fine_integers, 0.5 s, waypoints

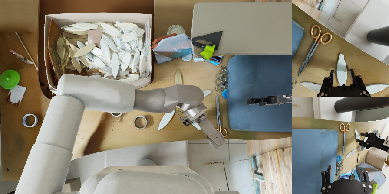R 285 -387 126, 1 58 -81, -4 81 58, 68. L 236 -181 21, -11 -18 -98, -59 80 -8, 44. Camera 152 1 988, 17 0 -98, 0 -100 0
28459,-38661,12568,-555,29688,9534,6841,23642,-18130,2138,9111,-28282,2038,4371

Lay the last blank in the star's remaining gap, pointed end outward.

28454,-38672,12563,-547,29690,9533,7004,24072,-7853,10531,9393,-28907,1361,4400
